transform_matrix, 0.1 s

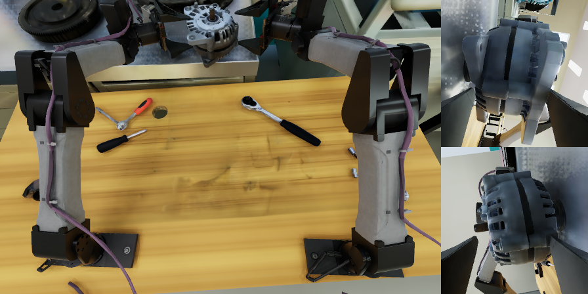R 604 -53 155, 51 84 -16, -13 -11 -99, 83. L 606 112 141, 44 -89 -11, 14 -5 99, 81. Camera 43 -16 541, 41 3 -91, 3 -100 -3
right matrix: 0.849 -0.131 0.512 0.604 -0.526 -0.112 0.843 -0.053 -0.053 -0.985 -0.164 0.155; gripper: 0.083
left matrix: 0.890 0.136 0.436 0.606 0.446 -0.051 -0.894 0.112 -0.099 0.989 -0.106 0.141; gripper: 0.081

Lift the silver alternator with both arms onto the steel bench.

right matrix: 0.837 -0.183 0.515 0.602 -0.541 -0.140 0.830 -0.056 -0.080 -0.973 -0.216 0.125; gripper: 0.082
left matrix: 0.871 0.183 0.456 0.605 0.475 -0.075 -0.877 0.118 -0.127 0.980 -0.152 0.106
